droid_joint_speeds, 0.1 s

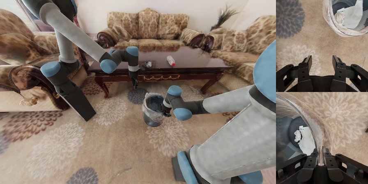R joints -172 -82 146 -156 -89 73, 219 -273 343, 3 4 -100, -66 -75 -5, 5. L joints -250 -64 104 -132 -92 -34, 273 27 499, -3 -4 -100, -66 -75 5, 45. Camera -204 -239 957, 64 31 -70, 45 -89 1

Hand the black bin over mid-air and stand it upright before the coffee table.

[-0.74, 0.03, 0.02, -0.02, 0.03, -0.74, 1.00, 0.00, -0.01, 0.01, 0.01, 0.00, 0.00, 0.48]
